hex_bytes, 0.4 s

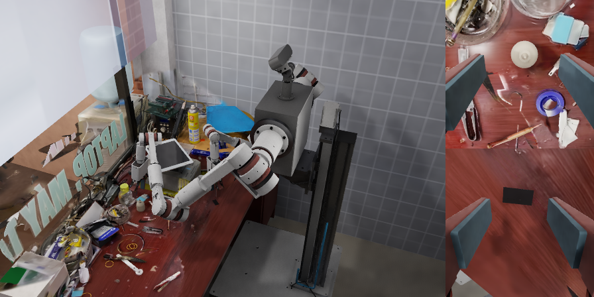R -37 1305 1535, 0 100 0, -54 0 84, 49. L -394 1259 1479, -16 98 6, 37 1 93, 62. Base. Camera 1375, 0 56 83, 100 0 0

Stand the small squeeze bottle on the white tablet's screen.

8008008008008008005C37F18178A77F480480C30B800800800
